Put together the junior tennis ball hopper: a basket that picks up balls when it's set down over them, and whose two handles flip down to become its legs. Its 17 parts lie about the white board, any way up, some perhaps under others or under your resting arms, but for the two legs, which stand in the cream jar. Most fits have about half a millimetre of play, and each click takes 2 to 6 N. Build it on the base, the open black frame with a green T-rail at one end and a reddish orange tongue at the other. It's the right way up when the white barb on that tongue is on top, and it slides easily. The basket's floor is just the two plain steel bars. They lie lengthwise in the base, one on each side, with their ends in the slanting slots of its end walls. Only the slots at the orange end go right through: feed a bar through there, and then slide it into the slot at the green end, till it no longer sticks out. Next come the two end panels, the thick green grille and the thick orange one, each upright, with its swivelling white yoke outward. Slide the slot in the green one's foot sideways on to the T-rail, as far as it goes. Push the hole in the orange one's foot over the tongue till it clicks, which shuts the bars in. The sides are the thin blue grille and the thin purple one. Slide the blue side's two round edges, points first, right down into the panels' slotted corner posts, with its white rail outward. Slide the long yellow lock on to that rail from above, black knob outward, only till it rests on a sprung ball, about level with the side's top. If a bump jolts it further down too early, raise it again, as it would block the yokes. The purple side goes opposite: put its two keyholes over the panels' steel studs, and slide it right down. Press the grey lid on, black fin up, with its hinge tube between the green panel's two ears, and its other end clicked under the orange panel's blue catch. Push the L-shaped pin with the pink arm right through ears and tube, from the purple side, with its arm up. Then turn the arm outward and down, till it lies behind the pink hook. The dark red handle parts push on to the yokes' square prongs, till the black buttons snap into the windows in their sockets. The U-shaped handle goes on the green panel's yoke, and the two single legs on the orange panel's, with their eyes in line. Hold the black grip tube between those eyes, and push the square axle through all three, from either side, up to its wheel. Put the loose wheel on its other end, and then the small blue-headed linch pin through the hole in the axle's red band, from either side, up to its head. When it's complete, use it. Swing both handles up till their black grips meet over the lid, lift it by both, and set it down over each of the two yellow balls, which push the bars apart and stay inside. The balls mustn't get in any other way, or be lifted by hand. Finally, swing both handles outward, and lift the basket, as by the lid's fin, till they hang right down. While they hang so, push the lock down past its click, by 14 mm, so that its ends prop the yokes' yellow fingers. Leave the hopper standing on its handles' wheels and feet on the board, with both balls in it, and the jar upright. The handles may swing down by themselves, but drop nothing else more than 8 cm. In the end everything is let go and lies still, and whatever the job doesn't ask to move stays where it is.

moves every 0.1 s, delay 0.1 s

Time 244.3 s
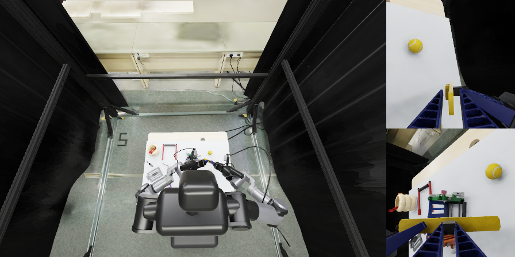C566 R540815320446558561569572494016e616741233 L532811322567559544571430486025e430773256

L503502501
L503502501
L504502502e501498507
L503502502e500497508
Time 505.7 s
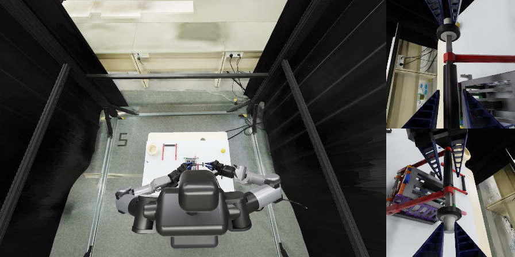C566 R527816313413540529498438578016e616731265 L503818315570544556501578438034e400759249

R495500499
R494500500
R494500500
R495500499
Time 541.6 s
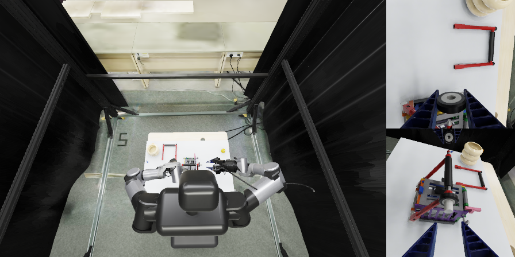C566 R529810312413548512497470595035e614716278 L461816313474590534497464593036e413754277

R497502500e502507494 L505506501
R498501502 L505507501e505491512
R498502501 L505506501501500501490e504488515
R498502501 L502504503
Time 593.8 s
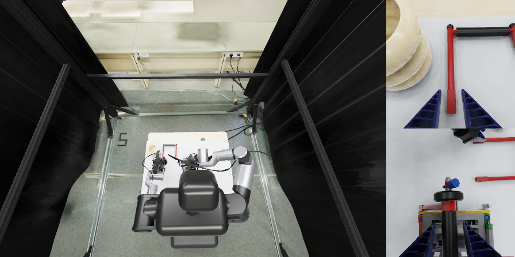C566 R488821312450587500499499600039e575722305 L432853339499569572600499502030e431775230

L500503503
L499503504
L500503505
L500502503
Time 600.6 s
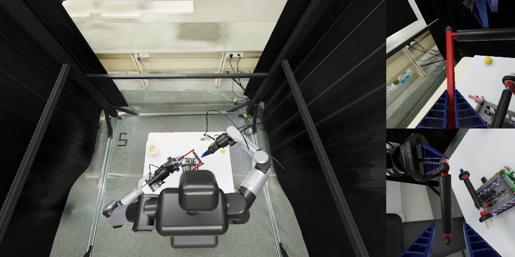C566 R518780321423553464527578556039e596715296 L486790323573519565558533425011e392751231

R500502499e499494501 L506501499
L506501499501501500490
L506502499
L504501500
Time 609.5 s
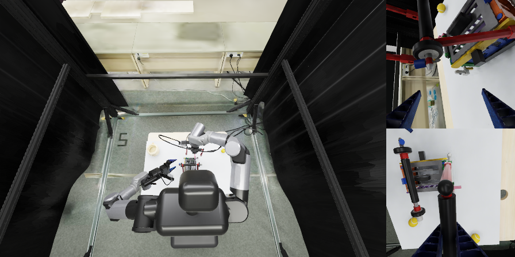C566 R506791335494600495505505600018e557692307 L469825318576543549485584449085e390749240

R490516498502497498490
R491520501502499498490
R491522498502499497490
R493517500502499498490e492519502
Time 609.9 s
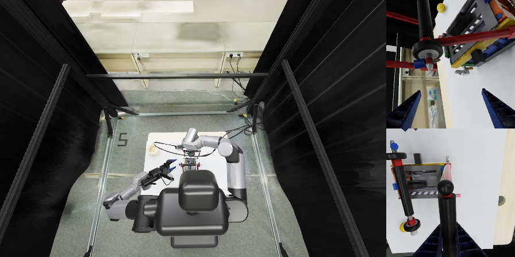C566 R501799334499600499501501600018e550697308 L469825318576543549485584449085e390749240

R496510500e499517502
R496509499
R497509500
R499509500
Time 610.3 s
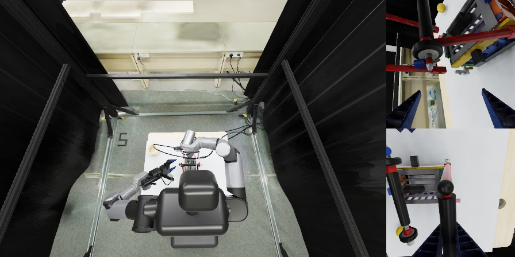C566 R500804334500600501500499600018e548702308 L469825318576543549485584449085e390749240

R500507501
R500506501
R500505500e502510500
R501505500e503511500
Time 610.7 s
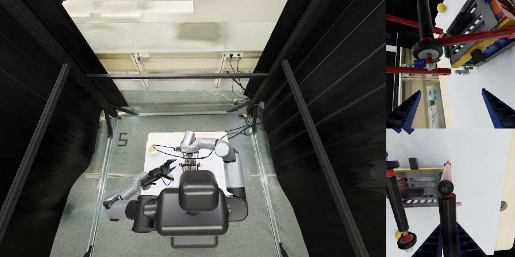C566 R499806334500600501500499600018e547704308 L469825318576543549485584449085e390749240

R500505499
R501505501
R500503501
hold
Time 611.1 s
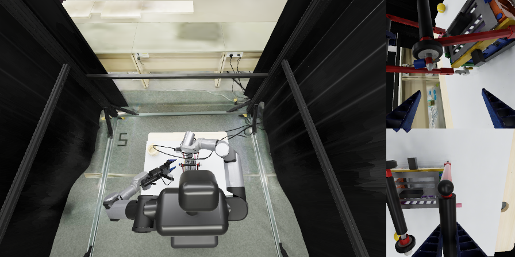C566 R499809334500600501500499600018e547708309 L469825318576543549485584449085e390749240

hold
hold
R501502502
R501503503498500500490
R501502502
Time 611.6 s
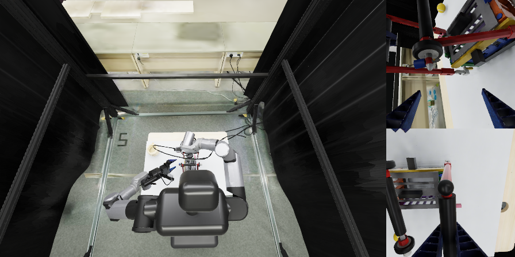C566 R499809335500600500500500600018e547708309 L469825318576543549485584449085e390749240

hold
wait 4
R500499499
R499499498
hold
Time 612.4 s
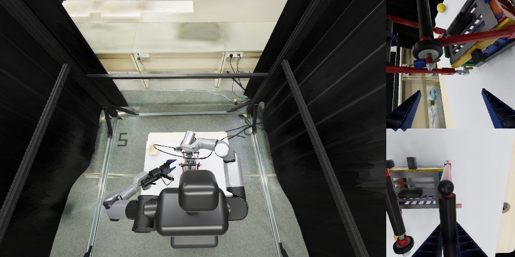C566 R499809335500600499500501600018e547709308 L469825318576543549485584449085e390749240

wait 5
R501500502
R501500502
hold
hold
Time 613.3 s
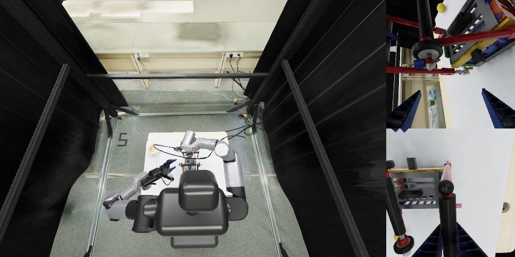C566 R499809335500600499500501600018e547709308 L469825318576543549485584449085e390749240

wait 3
R500501500
R500503500
R500504499
R499504499
R500505499
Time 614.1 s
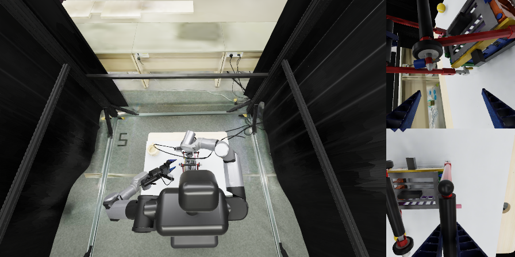C566 R499810335500600499500501600018e547709308 L469825318576543549485584449085e390749240

R500505500
R500506500
R500507500
R500508500
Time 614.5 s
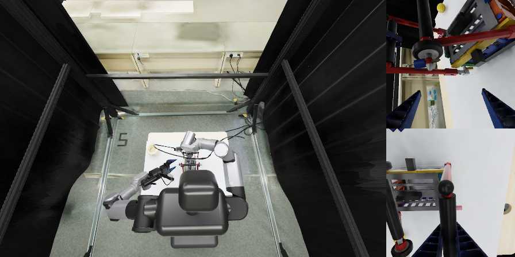C566 R499812335500600499500501600018e546710308 L469825318576543549485584449085e390749240

R500508500
R500508500
R500507500
R501507499e502509499
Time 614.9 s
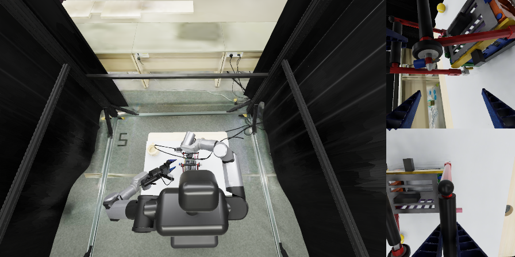C566 R499814335500600499500501600018e546712308 L469825318576543549485584449085e390749240

R501506499e502509499
R500505499
R500504500
R500504500
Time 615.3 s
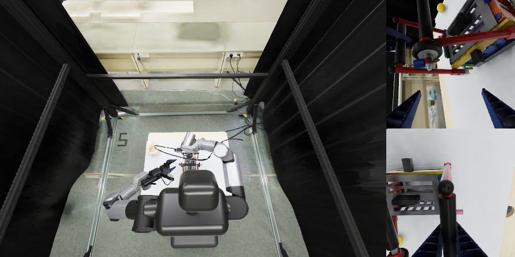C566 R499816335500600499500501600018e546715308 L469825318576543549485584449085e390749240

R500505500
R500505500
R500504499
R500505499
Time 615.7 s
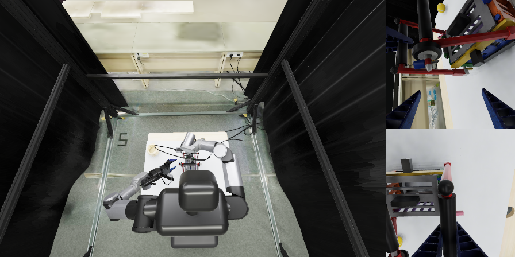C566 R499817335500600499500501600018e546715308 L469825318576543549485584449085e390749240

R500505499
R500500500
R500500500
hold
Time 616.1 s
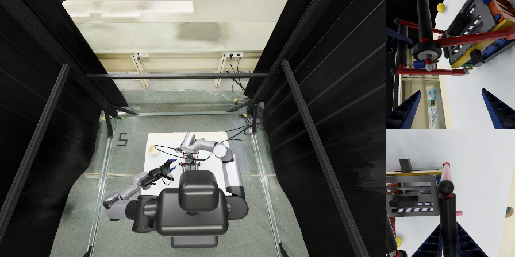C566 R499817336500600499500501600018e545715308 L469825318576543549485584449085e390749240

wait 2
R500502499
R500504499
R500503500
R500503499
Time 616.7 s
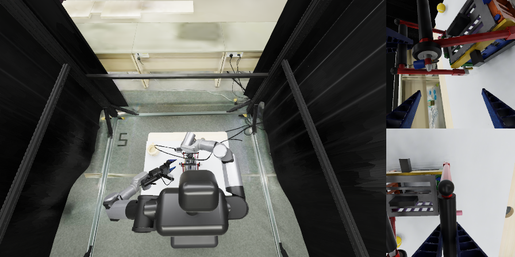C566 R499817336500600499500501600018e545716308 L469825318576543549485584449085e390749240

R500503498
R500503498
R500503498
R500503498
R500503498
R500503498
R500503498500500500514
R500503498500500500505
R500503498
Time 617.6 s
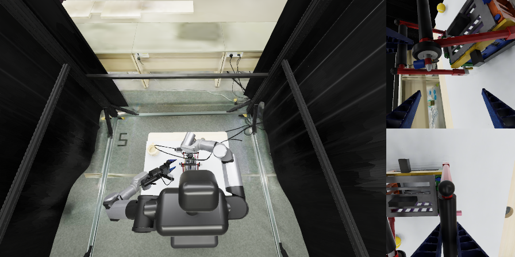C566 R499817336500600499500501600019e545716308 L469825318576543549485584449085e390749240

hold
hold
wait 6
R500500493
R499501486
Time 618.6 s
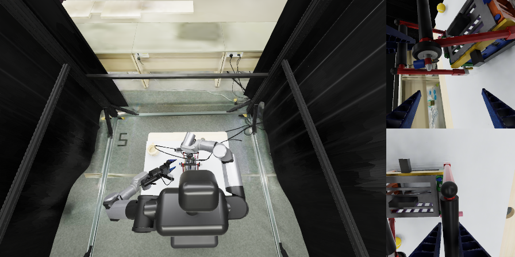C566 R499818335500600499501501600023e545716308 L469825318576543549485584449085e390749240

R499501482
R499501483
R500501485
R500501488
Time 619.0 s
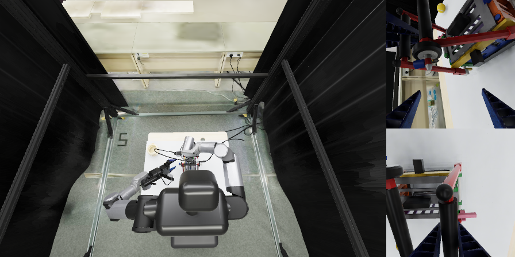C566 R499819328500600499501501600023e547715308 L469825318576543549485584449085e390749240

R500500491
R500500493
R501501494e505504500
R501501494e505505500
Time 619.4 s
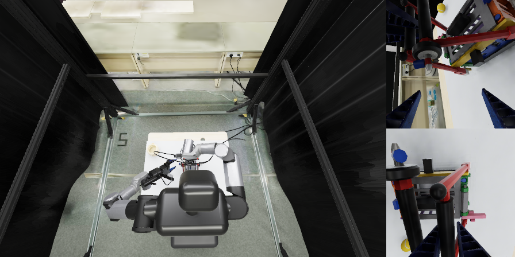C566 R499820324500600499500501600023e548715308 L469825318576543549485584449085e390749240

R499501492
R499501494
R500500497
hold
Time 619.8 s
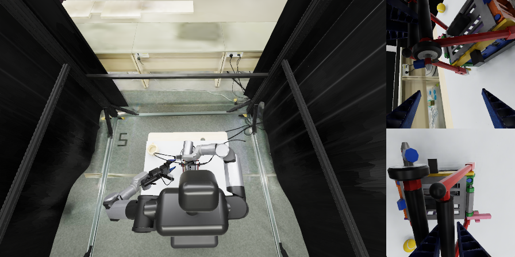C566 R499820321500600499500501600023e549716308 L469825318576543549485584449085e390749240

hold
hold
L498500500498497498500
L497499500495495497500
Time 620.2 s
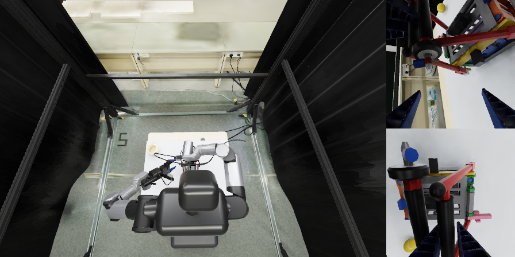C566 R499820321500600499500501600023e549716308 L469825318575543550486584448085e390749240

L494499499492490495500
L493498499490487494500
L492499498489486493500
L491497499489487493500
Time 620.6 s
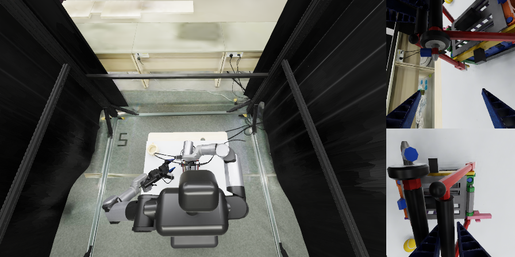C566 R499820321500600499500501600023e549716308 L466825318571544556501578438085e390749236

L490497499489486493500
L488496499490486494500
L488497498489486493500
L487496499489487493500
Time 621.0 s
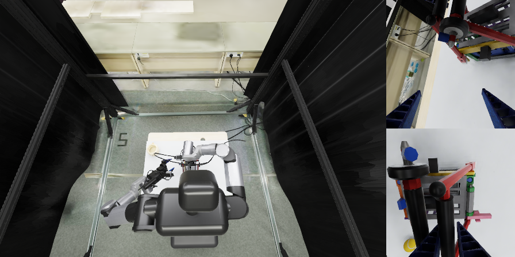C566 R499820321500600499500501600023e549716308 L461824318563546562522566429085e390748230

L486496499490487493500
L484496498490486494500
L484496498489486493500
L484495499489486493500
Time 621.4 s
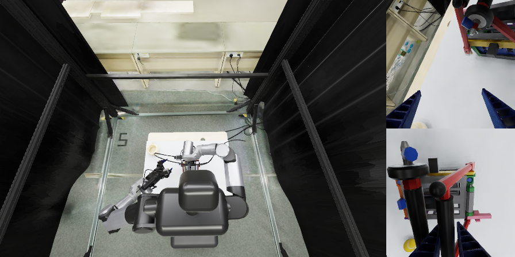C566 R499820321500600499500501600023e549716308 L455822317555549567544551426085e390746224

L482496499489487494500
L482495498490487493500
L481495498490487494500
L481496497489486494500
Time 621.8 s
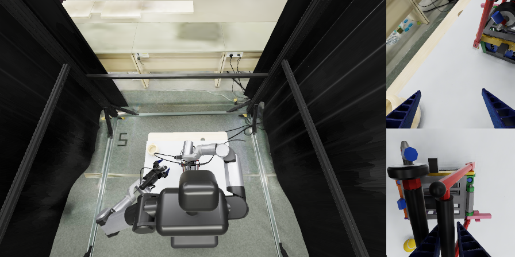C566 R499820321500600499500501600023e549716308 L449821317548554569561536429085e389743221

L481494498489486493500
L480494498489487493500
L480495499490487494500
L480495498490487494500e498492494
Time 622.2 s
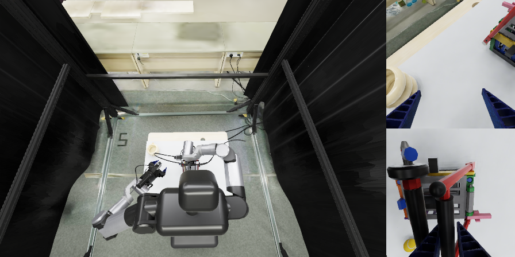C566 R499820321500600499500501600023e549716308 L440819316539561569579516441085e387739218

L480495498489487494500
L479495499489487494500
L480494499490486494500
L480495498490486494500
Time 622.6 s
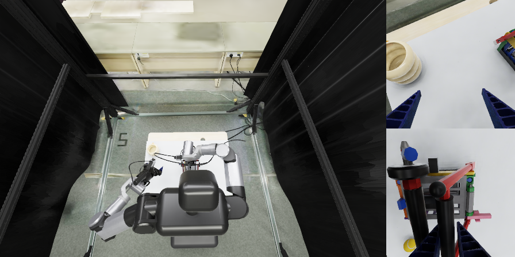C566 R499820321500600499500501600023e549716308 L433817315533567566589501455085e386736217

L481495498490487494500
L480495498489487494500
L481495498489487494500
L480495498490487494500
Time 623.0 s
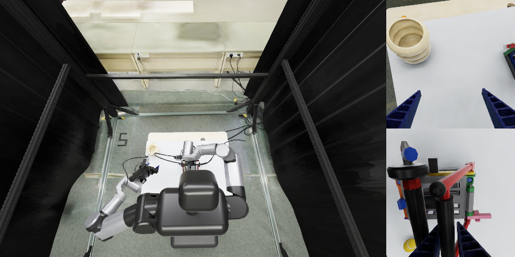C566 R499820321500600499500501600023e549716308 L424815314527575561596484478085e384731218

L480496498490487494500
L480496498489487494500
L481496499489487494500
L481496500490486495500
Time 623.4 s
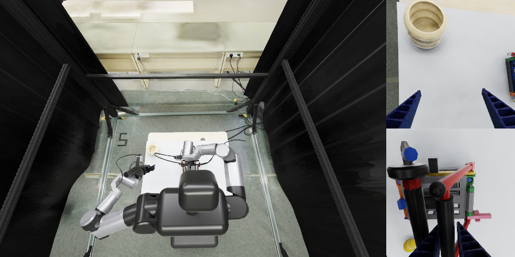C566 R499820321500600499500501600023e549716308 L416814312524581553596472500085e381725221

L482496500490486495500
L484495500489487494500
L483495500489487494500
L484496501490487494500
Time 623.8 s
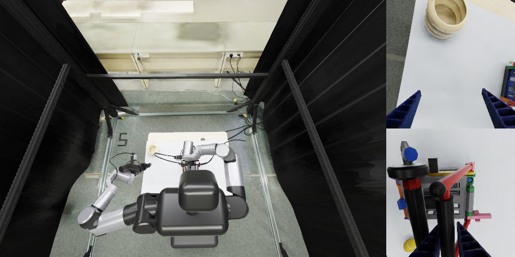C566 R499820321500600499500501600023e549716308 L410812311522587544590464525085e379721225

L485497500490486494500
L487497500490487494500
L492497501494492497500
L493498501495493497500
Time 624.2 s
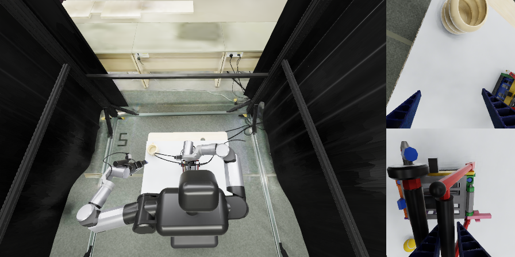C566 R499820321500600499500501600023e549716308 L405811311523590536580461546085e378719229

L493499499493492496500
L492498500493491497500
L494498500493491496500
L494499500492490495500e501505507
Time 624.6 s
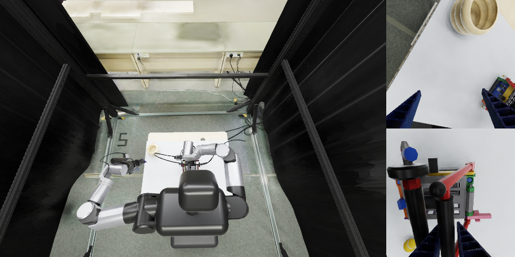C566 R499820321500600499500501600023e549716308 L402810310525592530571462559085e378719231

L494499500493491496500
L497499501495493497500
L497499500495494497500
L498499500497496498500
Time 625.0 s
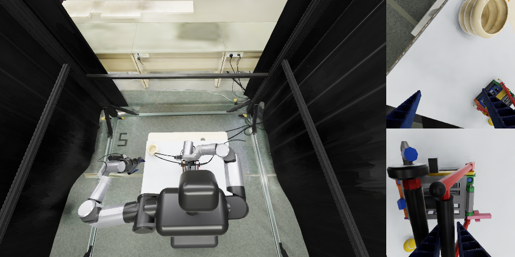C566 R499820321500600499500501600023e549716308 L401810310527593525561464570085e378720234

L498500500
hold
hold
R500489500
R500478501
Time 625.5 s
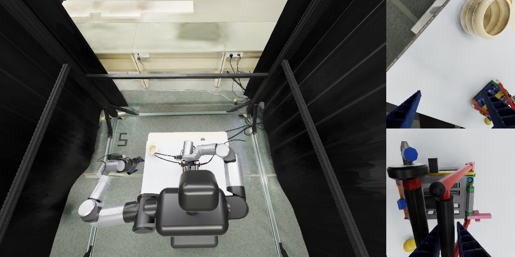C566 R499819321500600499500501600023e549715308 L400810310527593524559464572085e378721234

R499472501
R499473500
R499484500
R499495500
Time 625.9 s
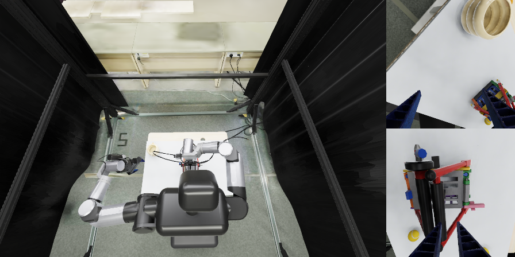C566 R499810322500600499500501600023e551709309 L400810310527593524559464572085e378721234

hold
hold
hold
R500492499500500500514
R500483500500500500514
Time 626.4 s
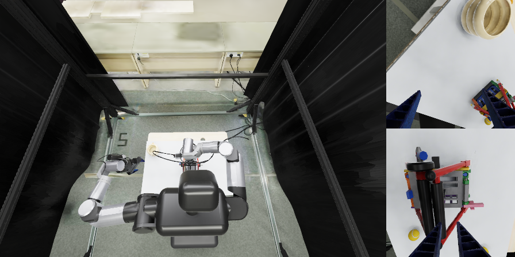C566 R499809322500600499500501600023e551708309 L400810310527593524559464572085e378720234

R499468501500500500523
R499458500500500500516
R498453501501500501523e503462496
R499453501501500501516e502460494
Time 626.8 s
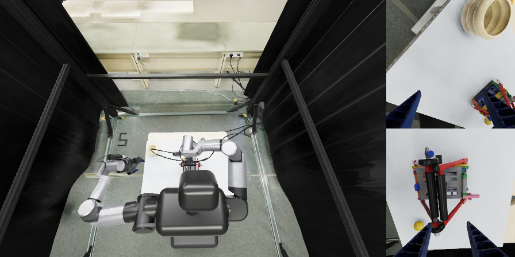C566 R499795321500600498501502600053e553700309 L400810310527593524559464572085e378720234

R501464503501499500523
R500476501500499500516
R499489500500499500509
R499496501
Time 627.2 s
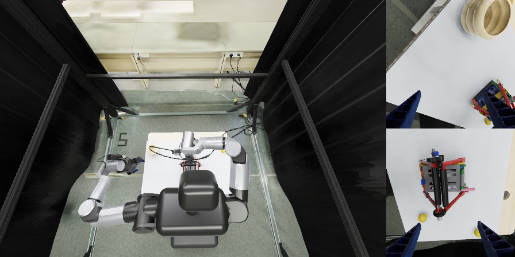C566 R499782321500600499501501600079e555690307 L400810310527593524559464572085e378720234

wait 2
R501501500e502499500
R502503501500499503500e507495499
R505505501500498506500e516491497
R509506500500497508500e523487495
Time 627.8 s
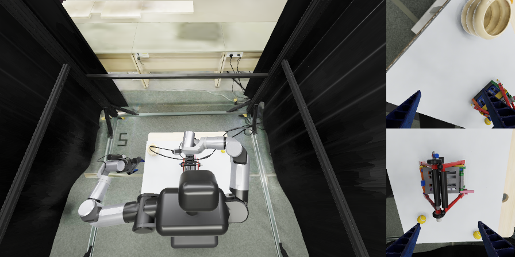C566 R499782322496600499499501600080e557688306 L400810310527593524559464572085e378720234

R510507496500497511500e527485492
R511506494500498513500e531483489
R512504491500499514500e532484487
R511501490500501515500e532485485
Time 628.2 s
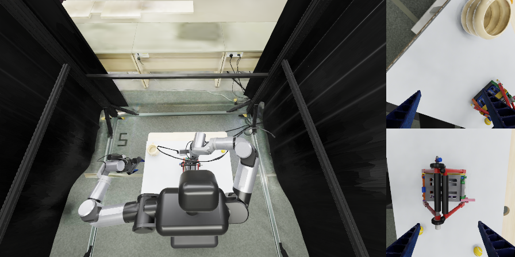C566 R502783321478597498495501600080e568682303 L400810310527593524559464572085e378720234

R508498489500502515500e530487484
R506496490500503514500e527490484
R504495491500503512500e523493486
R503495493501503510500e518495488
